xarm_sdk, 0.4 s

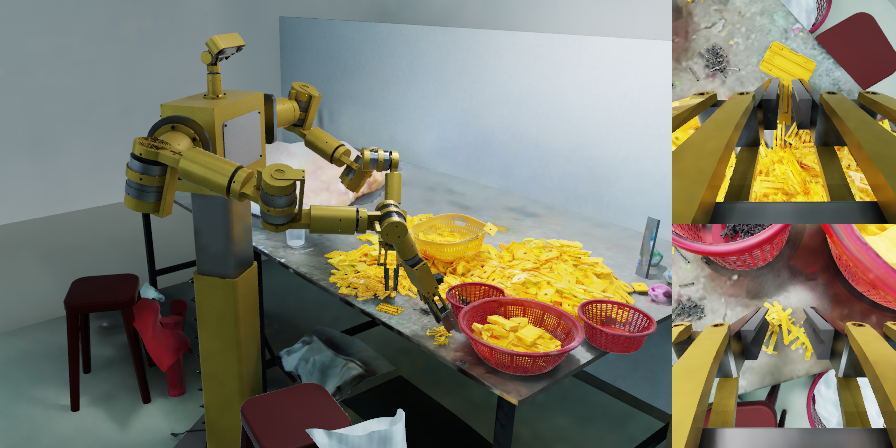R 689 -153 43, 35 32 -88, 67 -75 -1, 37. L 504 -9 53, 12 -43 -90, -96 -28 0, 13. Camera 940 -1675 873, -32 88 -34, 94 34 0
right.set_servo_cartesian([689.0, -153.0, 43.0, -179.4, -28.1, 41.5])
right.set_gripper_position(344)
left.set_servo_cartesian([504.2, -8.8, 52.8, -180.0, -26.4, -74.0])
left.set_gripper_position(118)

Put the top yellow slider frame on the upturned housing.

right.set_servo_cartesian([689.7, -155.2, 42.7, -179.5, -28.0, 41.4])
right.set_gripper_position(343)
left.set_servo_cartesian([503.2, -12.4, 51.9, -180.1, -27.0, -73.8])
left.set_gripper_position(80)
